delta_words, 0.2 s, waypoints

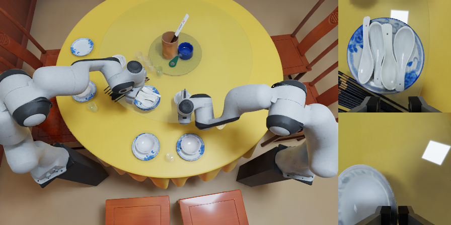R 73 1185 529, 1 92 39, -3 39 -92, 8. L -196 1089 590, -11 99 9, -37 5 -93, 31. Camera 1264, -1 92 39, 100 1 0

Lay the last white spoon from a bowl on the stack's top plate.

R down 8 away 1 tipaway 0 close 8 L left 5 up 59 near 38 tipnear 6 ccw 5 tipright 11 open 10
